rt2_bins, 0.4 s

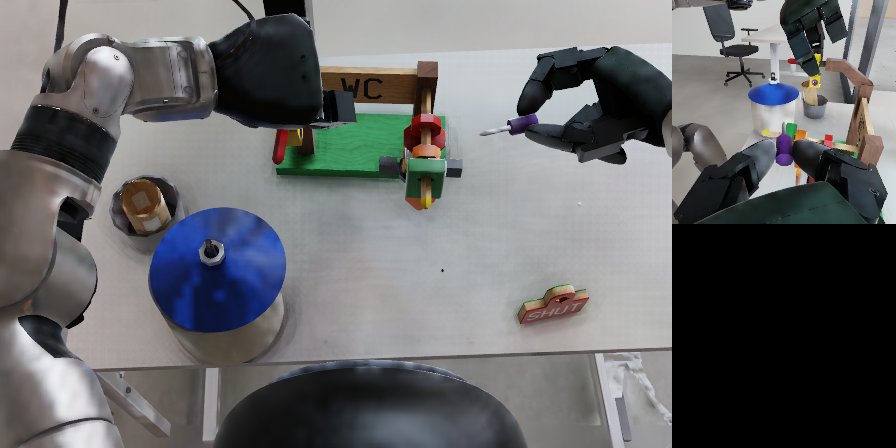R 380 -144 202, -23 94 -25, 97 24 -1, 12, tips -13 77 129, -13 98 127, -50 44 61. L 385 72 210, 18 5 -98, -3 -100 -5, 37, tips 28 63 122, 32 108 128, 53 42 46. Camera -8 5 766, 46 3 -89, 1 -100 -3

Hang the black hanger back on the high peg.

0 128 128 128 128 128 128 255 128 128 128 128 128 128 128 128 128 106 129 131 130 129 126 255 128 128 128 128 128 128 128 128 128
